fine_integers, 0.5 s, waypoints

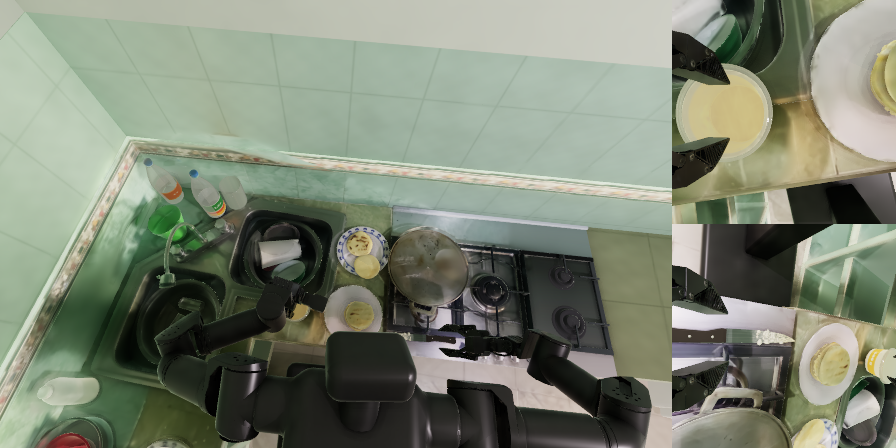R 221 -320 107, 10 60 -79, 98 6 17, 53. L 295 214 71, 1 0 -100, -98 22 -1, 60. Camera 49 57 1353, 42 3 -91, 10 -99 2
22129,-31974,10710,-17877,-20030,-7730,5331,29452,21427,7065,-19549,24462,-84,6013

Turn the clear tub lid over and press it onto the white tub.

23633,-39674,6556,-18427,-18954,-5867,5452,29116,21406,6764,-19567,24512,-8,6034
